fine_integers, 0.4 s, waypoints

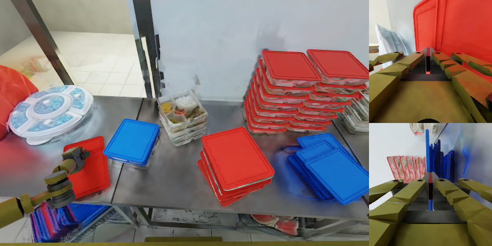R 288 -740 76, 100 3 -7, -7 -1 -100, 0. L 549 516 28, 69 28 -66, -62 -25 -75, 0. Base. Head 0 49. Camera 64 0 810, 65 -1 -76, -1 -100 0
28827,-73961,7627,-12757,12347,-11609,0,54896,51559,2770,-19655,13290,-5952,0,0,0,0,0,8601

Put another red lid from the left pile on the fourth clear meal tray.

31552,-72836,8026,-13257,12861,-11271,0,52141,50338,2745,-19664,13287,-5961,0,0,0,0,0,8580
